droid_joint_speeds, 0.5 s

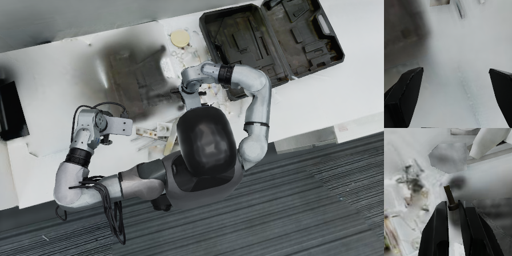R joints -104 -39 94 8 4 -31 71, 232 -34 87, -17 -1 -99, 1 100 -1, 10. L joints 32 98 38 -29 -15 9 -77, 168 234 115, -6 -17 -98, -96 27 1, 66. Camera 0 133 1023, 14 -17 -97, -20 -97 14

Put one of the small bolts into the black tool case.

[0.03, -0.51, 0.04, -0.13, -0.01, -0.03, -0.06, 1.00, 0.09, -0.20, -0.03, 0.05, 0.05, -0.25, 0.18, 0.19]
